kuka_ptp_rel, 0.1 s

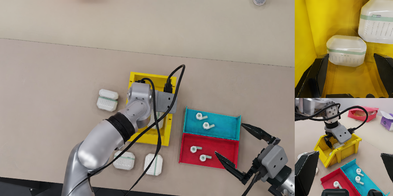R joints -50 -106 68 -18 91 -26 36, 281 -145 200, 55 81 -22, 82 -57 -1, 81. L joints -93 21 -86 48 -13 39 -64, 378 70 31, 15 0 -99, -99 -3 -15, 60. Camera 107 15 1005, 29 4 -96, 15 -99 0

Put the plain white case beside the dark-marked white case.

R: GRIP(81.7)
L: PTP_REL {A1 0.18, A2 -1.35, A3 -0.22, A4 3.39, A5 0.16, A6 -2.10, A7 -0.50}
L: GRIP(74.3)
